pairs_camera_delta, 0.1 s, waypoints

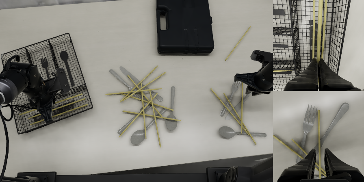R 390 -1 833, -2 38 92, 98 21 -7, 15. L -281 43 800, -2 38 93, 36 87 -34, 3. Camera 849, 2 -37 -93

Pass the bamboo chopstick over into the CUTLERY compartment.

R: position x=-1 y=-8 z=+35 rotation rx=+0.4 ry=+0.2 rz=-0.1 grip=-1 | L: position x=-1 y=+11 z=+28 rotation rx=+1.2 ry=+0.1 rz=+0.2 grip=-3
